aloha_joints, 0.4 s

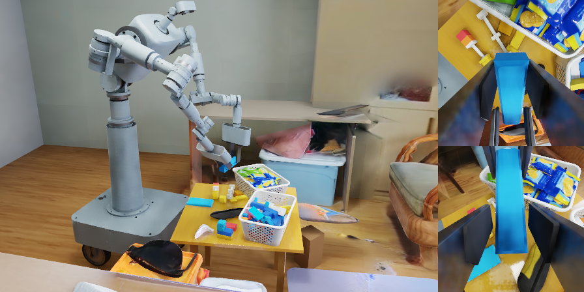R joints 27 81 -38 -83 11 12 71, 413 -34 223, 21 66 -72, 95 -31 -1, 42. L joints -154 -107 141 -76 -6 99 -126, 437 40 231, -2 -4 -100, 95 -31 -1, 31. Camera 1004 -1737 983, -32 88 -34, 94 34 0
[-2.685, -1.863, 2.461, -1.331, -0.111, 1.731, -2.195, 0.36, 0.467, 1.410, -0.659, -1.443, 0.200, 0.204, 1.236, 0.48]

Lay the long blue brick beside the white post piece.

[-2.627, -1.783, 2.453, -1.442, -0.118, 1.724, -2.241, 0.29, 0.495, 1.320, -0.621, -1.545, 0.216, 0.307, 1.263, 0.59]
